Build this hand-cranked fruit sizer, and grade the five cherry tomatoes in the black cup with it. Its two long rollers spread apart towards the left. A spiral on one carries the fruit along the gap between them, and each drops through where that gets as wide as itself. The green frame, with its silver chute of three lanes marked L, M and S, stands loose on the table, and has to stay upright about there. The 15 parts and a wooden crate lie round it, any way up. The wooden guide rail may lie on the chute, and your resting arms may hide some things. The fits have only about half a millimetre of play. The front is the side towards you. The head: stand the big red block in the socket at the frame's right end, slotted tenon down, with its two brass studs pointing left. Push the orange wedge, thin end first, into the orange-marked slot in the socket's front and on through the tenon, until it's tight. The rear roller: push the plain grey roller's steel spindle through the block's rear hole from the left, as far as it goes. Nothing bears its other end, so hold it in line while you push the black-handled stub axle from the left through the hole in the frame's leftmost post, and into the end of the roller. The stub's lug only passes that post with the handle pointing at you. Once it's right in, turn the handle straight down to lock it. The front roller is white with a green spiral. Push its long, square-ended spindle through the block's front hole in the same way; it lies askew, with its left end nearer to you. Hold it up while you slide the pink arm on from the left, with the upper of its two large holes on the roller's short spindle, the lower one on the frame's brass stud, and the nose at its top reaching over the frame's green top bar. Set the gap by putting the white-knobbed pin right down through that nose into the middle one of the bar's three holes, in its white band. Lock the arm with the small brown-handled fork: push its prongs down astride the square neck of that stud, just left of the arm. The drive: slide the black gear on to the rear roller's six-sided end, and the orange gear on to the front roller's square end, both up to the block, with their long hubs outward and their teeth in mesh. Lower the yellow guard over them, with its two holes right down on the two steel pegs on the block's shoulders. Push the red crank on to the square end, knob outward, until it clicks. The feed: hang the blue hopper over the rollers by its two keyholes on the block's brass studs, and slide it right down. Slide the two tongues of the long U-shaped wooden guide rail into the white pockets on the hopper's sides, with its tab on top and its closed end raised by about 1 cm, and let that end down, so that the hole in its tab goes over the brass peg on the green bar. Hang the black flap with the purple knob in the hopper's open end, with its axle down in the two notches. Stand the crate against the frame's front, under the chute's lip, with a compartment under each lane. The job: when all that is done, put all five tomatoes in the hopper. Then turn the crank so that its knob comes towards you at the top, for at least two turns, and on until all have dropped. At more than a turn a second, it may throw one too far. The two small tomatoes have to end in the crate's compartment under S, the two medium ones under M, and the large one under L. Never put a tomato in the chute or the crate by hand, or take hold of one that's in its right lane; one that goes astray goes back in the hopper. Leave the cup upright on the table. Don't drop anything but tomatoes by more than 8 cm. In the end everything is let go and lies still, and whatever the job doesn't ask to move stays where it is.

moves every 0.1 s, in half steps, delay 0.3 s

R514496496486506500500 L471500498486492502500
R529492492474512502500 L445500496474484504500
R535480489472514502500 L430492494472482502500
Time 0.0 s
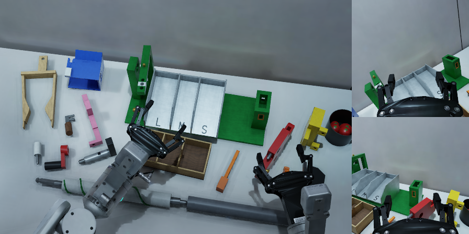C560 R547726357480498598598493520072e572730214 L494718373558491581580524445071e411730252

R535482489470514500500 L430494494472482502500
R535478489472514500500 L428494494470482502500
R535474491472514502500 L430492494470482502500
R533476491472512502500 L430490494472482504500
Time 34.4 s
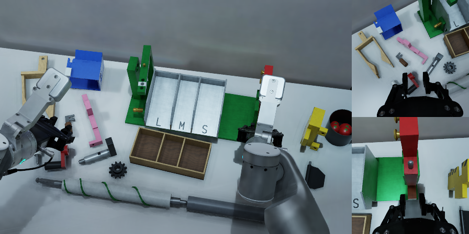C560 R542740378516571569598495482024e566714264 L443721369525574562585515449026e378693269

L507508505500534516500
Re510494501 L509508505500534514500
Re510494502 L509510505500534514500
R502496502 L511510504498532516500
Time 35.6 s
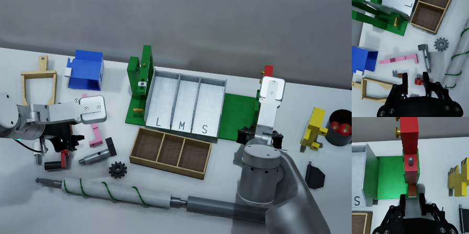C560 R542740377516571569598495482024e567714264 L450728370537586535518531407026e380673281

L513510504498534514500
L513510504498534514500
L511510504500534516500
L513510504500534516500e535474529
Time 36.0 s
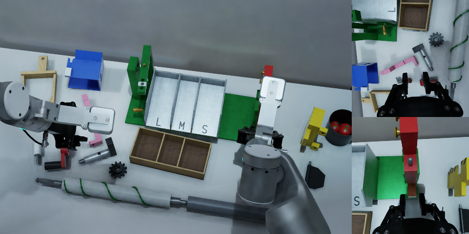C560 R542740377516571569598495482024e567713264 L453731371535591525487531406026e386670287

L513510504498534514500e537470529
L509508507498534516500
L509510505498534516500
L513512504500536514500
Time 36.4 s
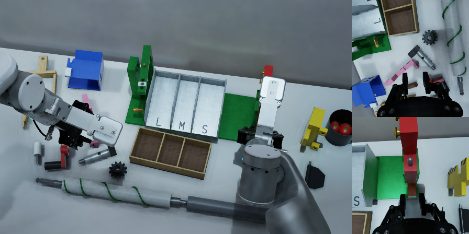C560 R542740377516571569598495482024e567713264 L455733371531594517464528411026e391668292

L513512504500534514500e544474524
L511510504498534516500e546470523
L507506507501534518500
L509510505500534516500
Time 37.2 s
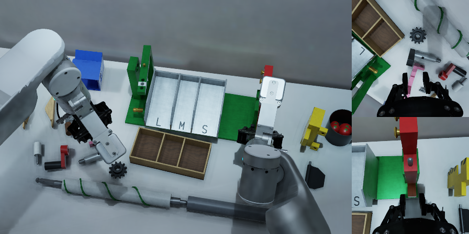C560 R542740377516571569598495482024e567713264 L459737372514599503418513444026e410661302

L503520504499518510500
L506520501499508504500
L500522500e519490503
Re509494503 L500518500500504502500e519484503
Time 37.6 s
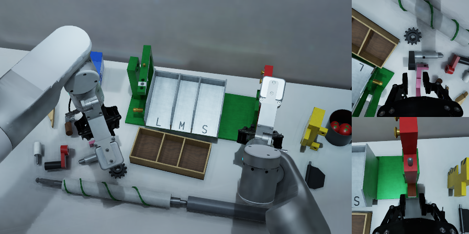C560 R542740377516571569598495482024e567713264 L461740373506600501408506460026e418658304

Re509494503 L494512503501504506500
L498514502
L502516500500504502500
L500512498
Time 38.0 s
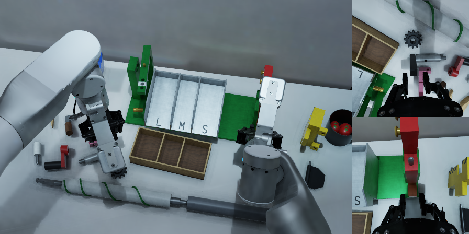C560 R542740377516571569598496482024e568713264 L462743373504600501407504463026e421658305

L502506498e508492501
L502504498e506492501
hold
hold
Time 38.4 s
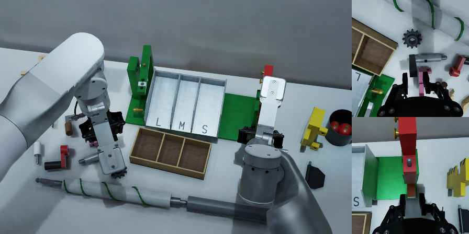C560 R542740377516571569598495482024e568713264 L462745373504600501406504465026e423658305

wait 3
L502512500
L502522502498500498500
L500528500
L500524500
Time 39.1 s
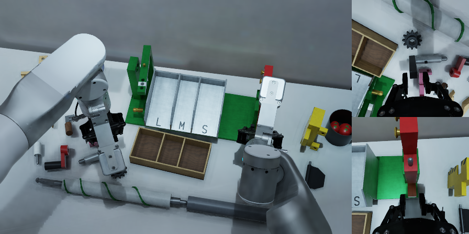C560 R542740377516571569598495482024e568713264 L462746373503600501406503465026e424658305

L500518500
L500518500e514498502
L500518500e516498502
L496514503
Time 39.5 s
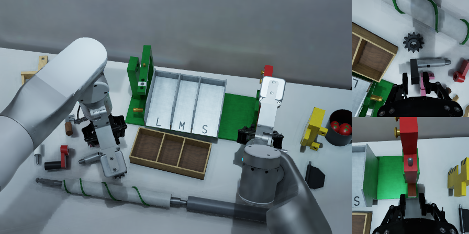C560 R542740377516571569598495482024e568713264 L463750373504600500406504465026e426660306

L498510502
L500510498498500500474
L498506498500500500474
L500504498500500500484
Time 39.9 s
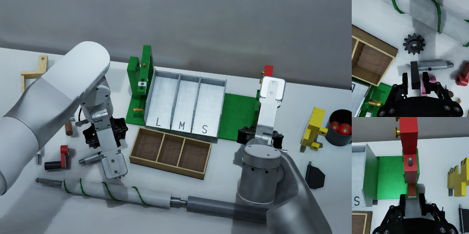C560 R542740377516571569598495482024e568713264 L463752374504600500406504465026e427660306

L500502498500498500487
L500502498500498500487
L500502498500500500487
R504502485498484498517 L498480500500498498490
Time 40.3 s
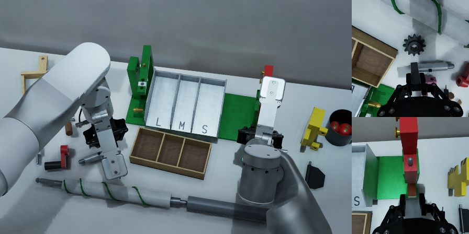C560 R542740377516571569598495482024e569713264 L463753374504600500406504465014e427660306

R506504471495468497517 L498458502499496496490
R513508462495462495512 L498450512502488488490
R510510460495462493500 L498458516503482481490
R512510460495464493500 L492472517501476478490
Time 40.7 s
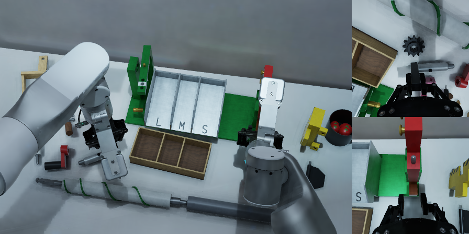C560 R542740375508572569600494494039e574711262 L462750373505600499407504464014e425659306

R511508462493462493500e582442482 L495478519502474473490
R513504464495462493500e581430484 L491482522502472471490
R517500467497464492500 L490484518502472471490
R513504464495464493500 L492486517502472471490
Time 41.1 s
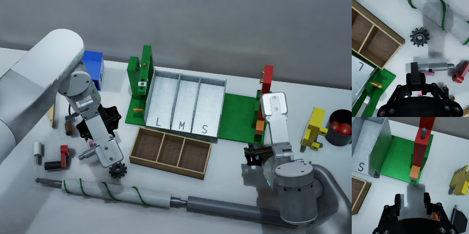C560 R542742367493574567598492518041e587707257 L462744376518598502414516453014e420657305

R513504464495462493500 L492488515500472472490
R513504464495462493500 L490488518500472474490
R513504466495464493500 L490486518502472473490
R511504464495464495500 L492486517502474471490
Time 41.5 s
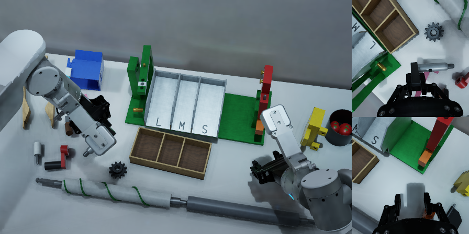C560 R544744360479577560589490545041e600695254 L460742380536593508430533437014e410658302

R513504466495464495500 L490486518502474471490
R515506465495464495500 L490486518500472474490
R513504466495462495500 L490486516500472474490
R513506466495464493500 L492486517502472471490
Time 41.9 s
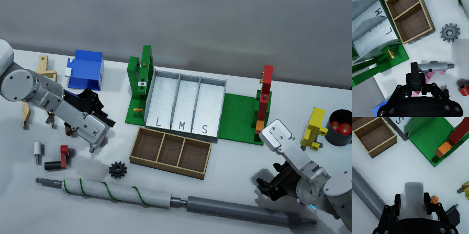C560 R546745352466580549573489568041e606685251 L458739383551584518451546426014e402660299

R513506466495464493500 L490488516502472471490
R511506464495464495500 L490488516500474472490
R513506466495464495500 L490486516500474474490
R509508468495466495500 L489486518502472473490
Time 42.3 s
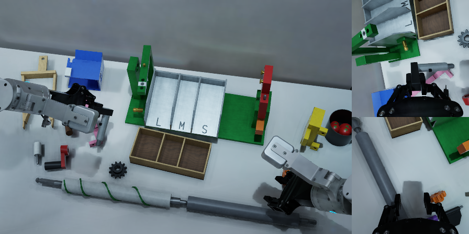C560 R547746345458583536551489586041e609679250 L457736387562572530476554419014e395662295

R508512471495468495500 L490486518502472471490
R493528481495476497500 L488490516500474472490
R483542492498484498500 L490492516500474474490
R483530494498490498500 L489494518500472474490
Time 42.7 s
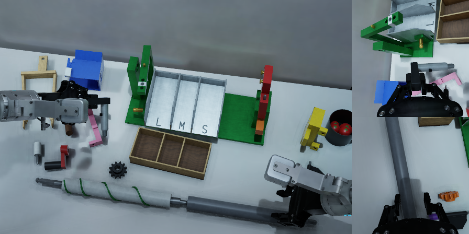C560 R549748337453586521527491596041e609676251 L455733391568559543503557418014e389666291

R493514495 L489496518500472472490
L487498518500474474490
L489500518500474474490
L490498518502474471490
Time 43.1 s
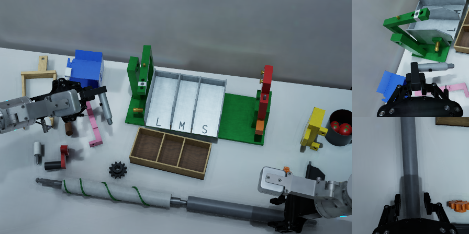C560 R548753336452587515517492598041e608677254 L453732395569545557530554421014e386669287

L490500516502474473490
L489500518500474474490
L490498518500474472490
L490498518502474471490
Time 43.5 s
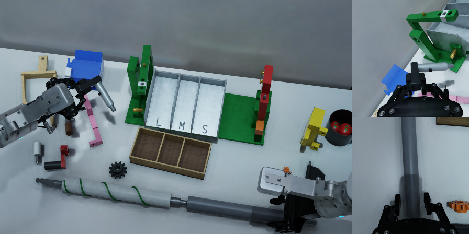C560 R547753336453587515516492598041e608677254 L450731399564531571555546430014e384674285

L492500517500474474490
L492500517500474474490
L494498517502476471490e512534498
L492500517502476471490e514536500
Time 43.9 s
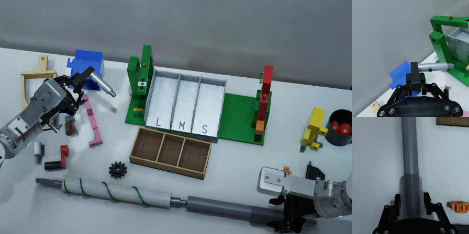C560 R547753336453587515516492598041e607677254 L447731403553519582575534444014e385678285

L487500520500474472490
L489498518500476476490
L492498515501478480490
L494498513501482482490
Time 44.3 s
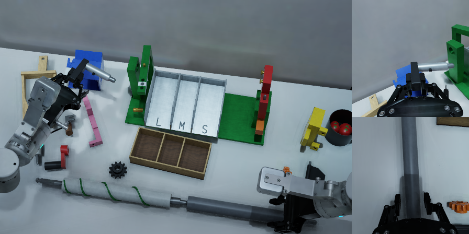C560 R547753336453587515516492598041e607677254 L444731407538508592591515461014e388685285

L494498513501484482490
L492498513501482482490
L492498513501482482490
L497498509501490490490
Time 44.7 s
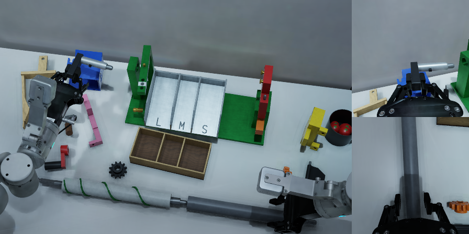C560 R547753336453587515516492598041e607677254 L442731410525503597597502475014e391689286

L499498504
L496496503
L498496502
L498496502
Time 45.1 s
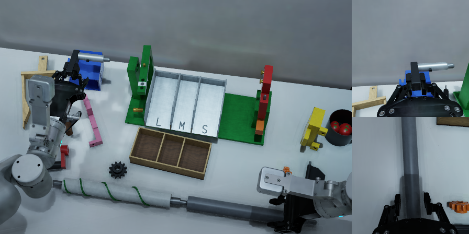C560 R547753336453587515516492598041e607677254 L442731411518501598598495482014e394691287

L498498502
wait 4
R494510503
R488520504
R486522504502500502500
R490516503
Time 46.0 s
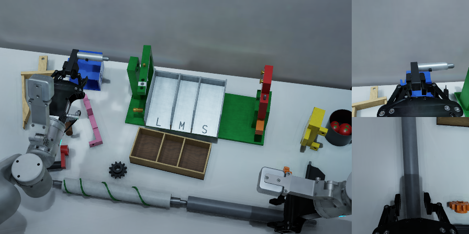C560 R547753336453587515516492598041e607677254 L441731411518501598598495482014e394691287

R494514503
R492512503
R492512503
R492512503
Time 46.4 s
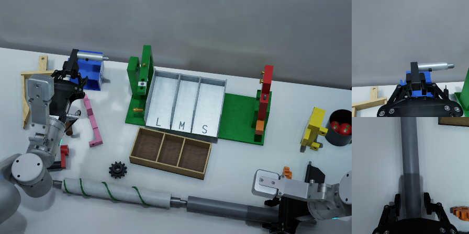C560 R545757336452586515516492598041e606679255 L441731412518501598598495482014e394691287

R494510503
R496504501500500500460
R498500500500500500460
R498500502500500500472
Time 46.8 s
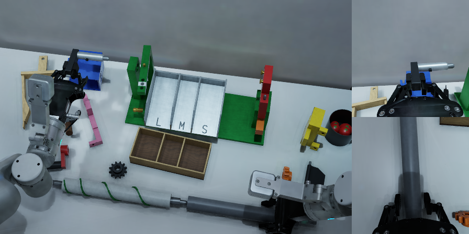C560 R544760337452586515516492598041e605680256 L441731412518501598598495482014e394691287

R498500502500500500472
R500500500502500500472
hold
hold
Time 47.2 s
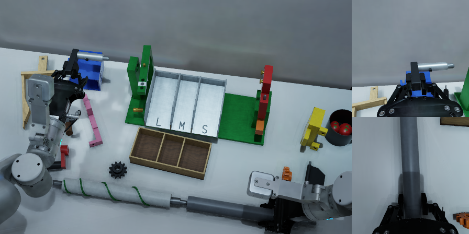C560 R544760337452586515516492598029e605680256 L441731412518501598598495482014e394691287

hold
hold
R506482501
R512466502
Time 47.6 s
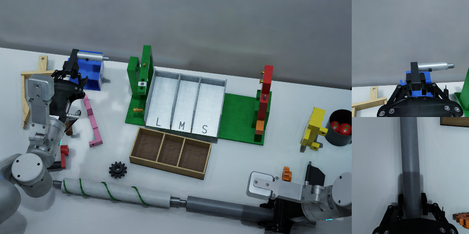C560 R543760337452586516516491598029e605680256 L441731412518501598598495482014e394691287

R503442518512500498490
R491428532520500497490
R473422547530498496490
R464422558535500493490
R457422561537498492490
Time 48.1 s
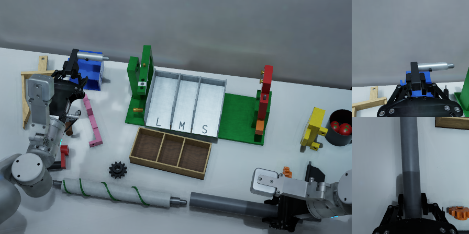C560 R545753338453587519516488598029e607678255 L441731412518501598598495482014e394691287

R455424561539498492490
R453426562539498492490
R450430560539498492490
R451448562538498494490
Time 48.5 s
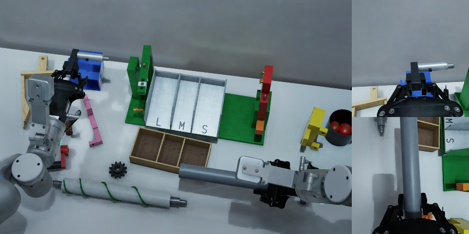C560 R539740349458582539515464592029e607675256 L441731412518501598598495482014e394691287

R450470560534496495490
R464486542522498497490
R464502542521498495490e473528522
R462508554527500494490e466536527
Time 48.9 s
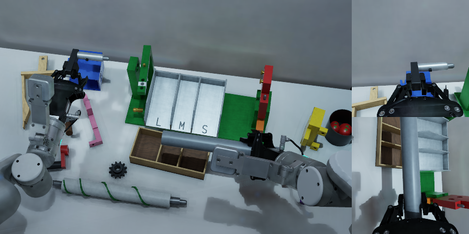C560 R530728362463571560512440579029e604675260 L441731412518501598598495482014e394691287

R458514547522500497490
R463514548522498497490
R460514557525498494490
R464514546521498495490
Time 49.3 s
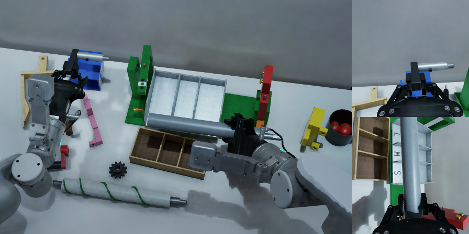C560 R523729372465561571508426567029e598680265 L441731412518501598598495482014e394691287

R470510545516498498490
R482506553516500498490
R490502554510500499490
R497500551
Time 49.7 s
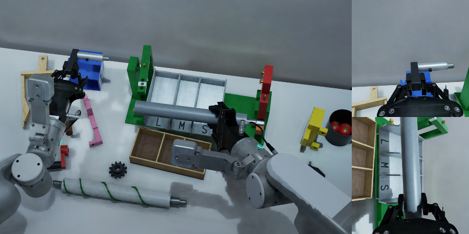C560 R516732382466551579505417555029e590685270 L441731412518501598598495482014e394691287

R506494552
R508490553
R505490532
R504488528
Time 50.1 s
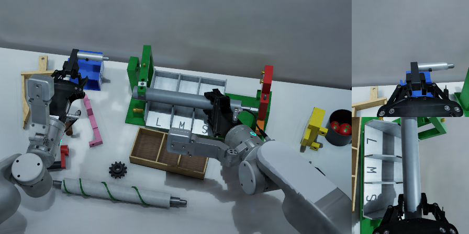C560 R515734392466547581504414551029e583686275 L441731412518501598598495482014e394691287

R503490532
R505488534
R503490522
R501490518
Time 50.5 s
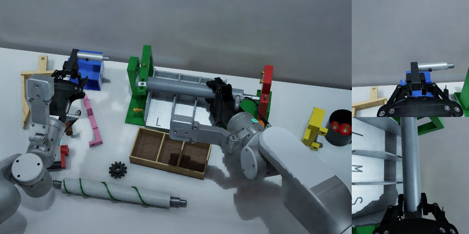C560 R516734399466547582504414551029e579686278 L441731412518501598598495482014e394691287

R501490518
R503488520
R501488520
R501490520
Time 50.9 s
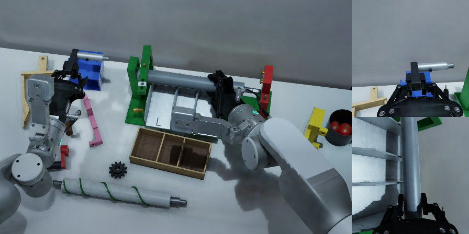C560 R517734402467547582504414551029e575686279 L441731412518501598598495482014e394691287

R501490518
R500490512
R499488508
R499490504
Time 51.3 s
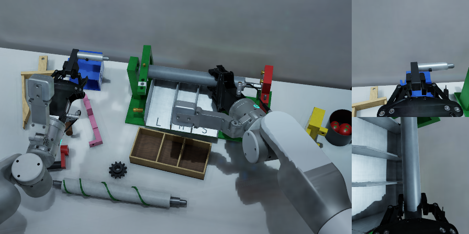C560 R518734405467547582504414551029e573685281 L441731412518501598598495482014e394691287

R499490504
R499490504
R499490504
R498492502
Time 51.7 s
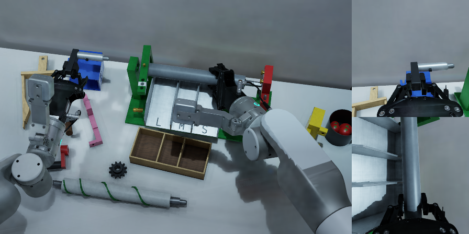C560 R518734406467547582504414551029e572685281 L441731412518501598598495482014e394691287

R498494502
R500494502
hold
hold
hold
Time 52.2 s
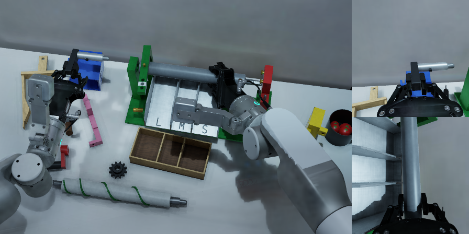C560 R517733406466547582504414551029e572685281 L441731412518501598598495482014e394691287

hold
R504500499502498502490
R506500497502496502490
R512504496
R514506496
R514508496
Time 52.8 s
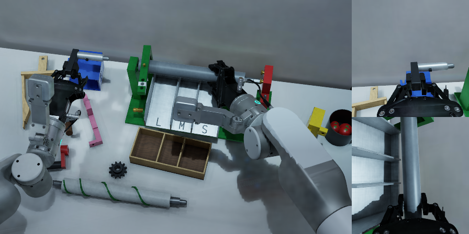C560 R518732406465545582504413549029e572685281 L441731412518501598598495482014e394691287

R512508498
R512508500
R512508500
R512508500
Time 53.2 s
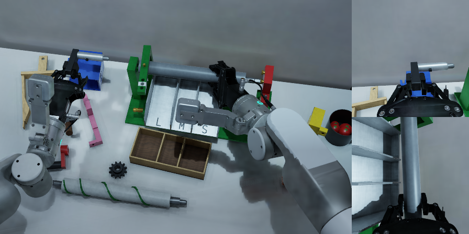C560 R518732406464545582504413549029e573685281 L441731412518501598598495482014e394691287

R512508500
R512508500
R512508500
R510506501
R510506501
R510506501
R510506501
R510506501
R510506501
R510506501
R510506501
R509514505498502500490
R507520507496502499490
R501512504
R494504499
R493502495
R493502495
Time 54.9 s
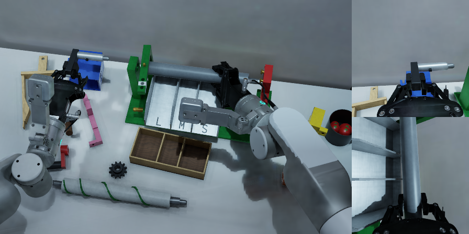C560 R519733407464546581504414550029e572685281 L441731412518501598598495482014e394691287

R493502495502498500490
R491504497
R490504499
R492502499
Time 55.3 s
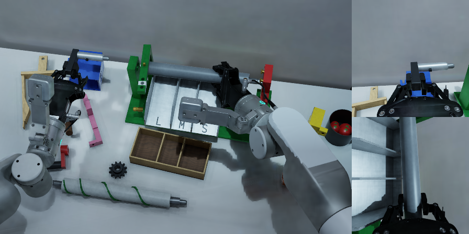C560 R520733407465546582504414550029e572685281 L441731412518501598598495482014e394691287

R492500499
R494500499
R493498497
R493498497
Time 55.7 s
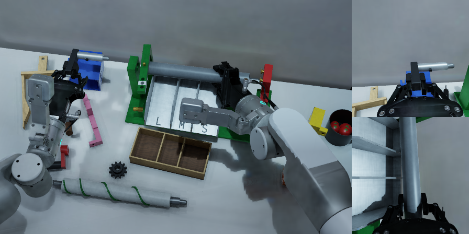C560 R520733407465546582504413550029e573685281 L441731412518501598598495482014e394691287

R495498495
R493498493
R491500495
R487502496
R488504498
R488504498
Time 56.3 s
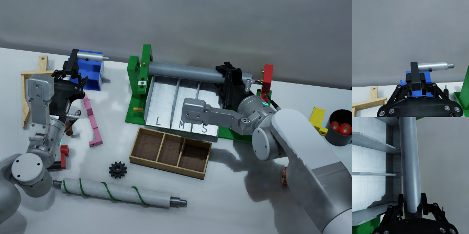C560 R521733406466546582504413550029e573685281 L441731412518501598598495482014e394691287

R488502498
R488500498
R488500498
R488500498
